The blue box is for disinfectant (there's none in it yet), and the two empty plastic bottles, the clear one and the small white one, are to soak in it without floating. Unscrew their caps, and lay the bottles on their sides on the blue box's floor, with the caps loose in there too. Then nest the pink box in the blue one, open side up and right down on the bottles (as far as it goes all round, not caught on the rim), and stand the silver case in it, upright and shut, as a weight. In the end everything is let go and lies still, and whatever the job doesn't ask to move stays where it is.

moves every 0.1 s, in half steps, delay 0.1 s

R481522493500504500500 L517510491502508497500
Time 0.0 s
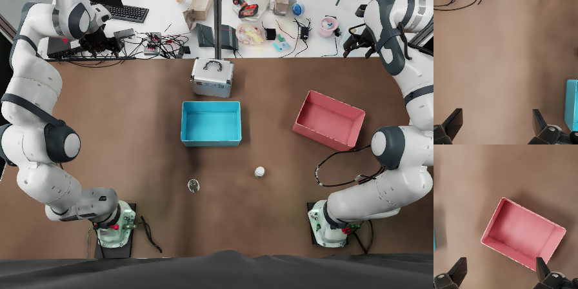C568 R637708427494600500600506501088e632662311 L375717439496600506600504500088e367663316

R464546486500508500500 L534518483506516494500
R449562481500512500500 L548524475507522492500
R436570471501514498500 L555526463508526491500
R434570463501516498500 L556522454509528489500
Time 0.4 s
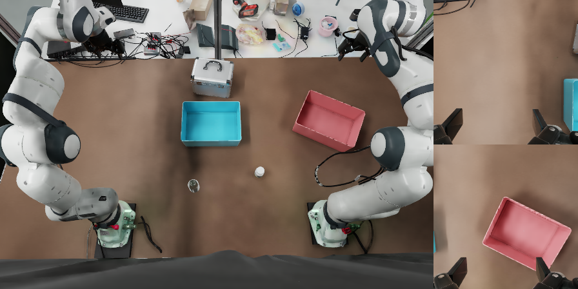C568 R633715427494600499600506498088e631662310 L380721439498600508600502494088e368663315

R438564456502516497500 L553520450511528490500
R442562453502516497500 L551520447511528490500
R446564454503516495500 L551520447511528490500
R451562454503516495500 L552522449511528490500
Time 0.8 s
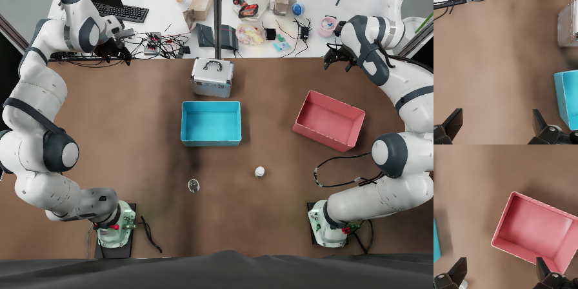C568 R622726424494600498599506492088e630661306 L388725435504599512598498481088e369661308

R451564454503516495500 L553522450511528490500
R450564451503518495500 L555522451511530490500
R452560452504516493500 L554522453511528490500
R450560451506516494500 L554522453511528490500
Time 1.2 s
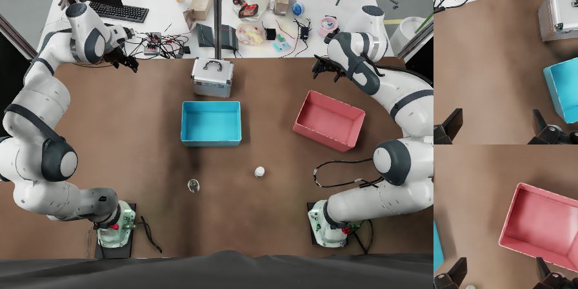C568 R614737419494600498599506484088e629660302 L396729431511598514594494467088e370659302

R451560449506516494500 L554520453511528490500
R454558449506516494500 L551520454511528490500
R454556444503516495500 L553520455511528490500
R454556444503516495500 L553520455512528488500
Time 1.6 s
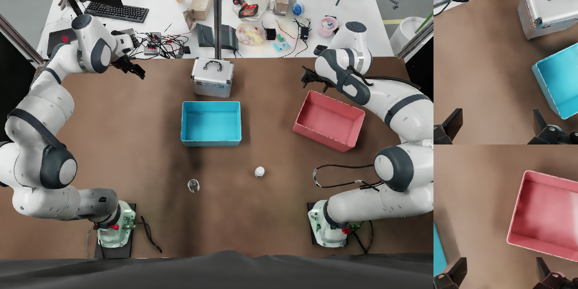C568 R605748414494600498597505478088e628659298 L404734427517597516589492454088e371658298

R456554445503516495500 L553518455512528488500
R454554444506516494500 L553518455512528488500
R454552440506516494500 L551518454512528488500
R454550440505516496500 L550516455512526491500
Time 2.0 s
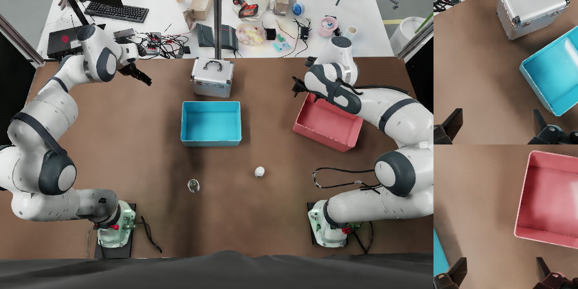C568 R597758407495600498596504471088e627659296 L412739422525595517581489442088e372658294

R458548435505516496500 L550518455512526491500
R459546433505516496500 L552518457513528489500
R460544434505516496500 L552516457512528488500
R459542429505516496500 L552518457512528488500
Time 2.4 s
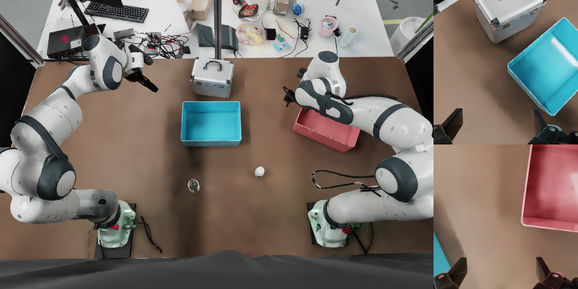C568 R589767399497600498594502465088e626658293 L420743418531593517572488432088e372658292

R458540426505516496500 L551516458512526488500
R461538425505516496500 L550516460512526488500
R463536422505518499500 L550516460513526489500
R464534420505518499500 L551516458513528489500
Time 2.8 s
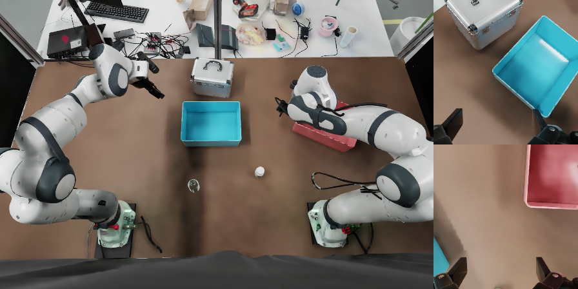C568 R583774390498600498591501460088e626658291 L427747414538591516563488423088e373658291

R465530418505518499500 L550514460513526489500
R464528416504518500500 L551516458512526488500
R462528412504518500500 L550516460512526488500
R463528415503518502500 L549516462512526488500
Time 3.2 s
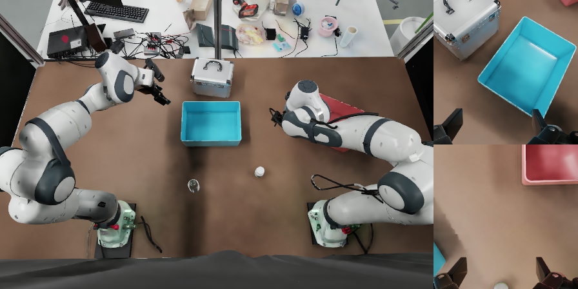C568 R576781378500600498588499453088e625658287 L436752409545588514550489414088e373658291

R461528413503518502500 L549518464512526488500
R461528413503518502500 L553520466512528488500
R462528416503518502500 L554520469512526488500
R462528416506518501500 L554524472512526488500
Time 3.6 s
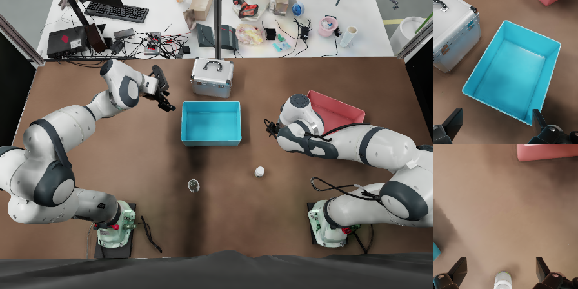C568 R570788367501600498585498447088e624658284 L444755404551585512537490408088e373658291

R461528418506518501500 L556528473512526488500
R460528420503518502500 L557530476511526490500
R459528421503516502500 L558530477511526490500
R457530425503514502500 L558530477511526490500
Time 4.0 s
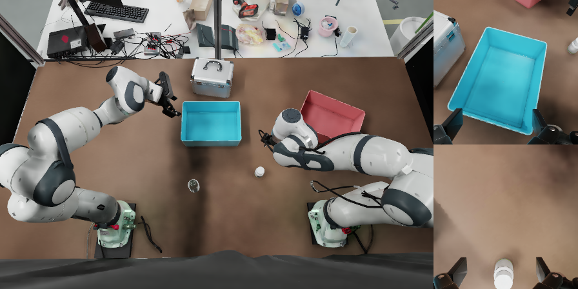C568 R563793355501600498581498441088e623658282 L451759399556582508524493403088e374658292

R458530430503512502500 L556528480509526489500
R466524447503510502500 L542522485508520491500
R469522458501508503500 L537518489507516492500
R470522465501506503500 L535512493507514492500
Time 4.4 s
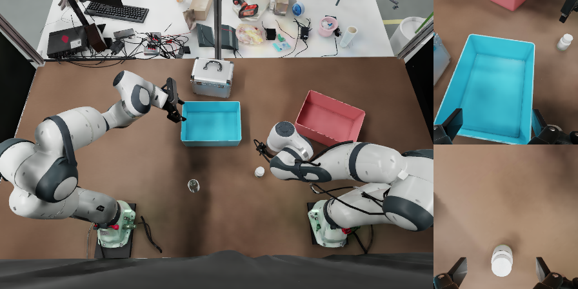C568 R558797345502600500579499439088e622658280 L458763395560580504512496401088e375658295

R469522470500506504500 L535508493507512492500
R469524470498506503500 L533506496507510492500
R473522472498506503500 L529506499507510492500
R477520477499506502500 L526506499504508493500
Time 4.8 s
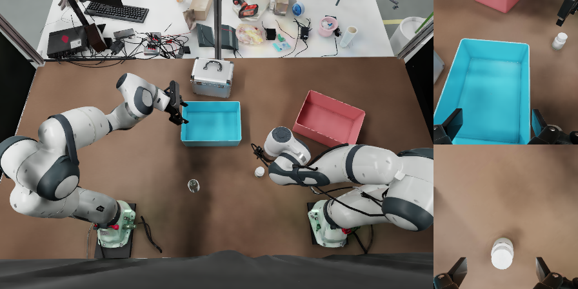C568 R555799342501600500579499438088e621658281 L461765393561579502507497400088e376658296

R477518479 L525504501504506493500
R479516480 L525504501504506493500
R479514480 L525502501504506493500
R480514483 L524502503504506493500
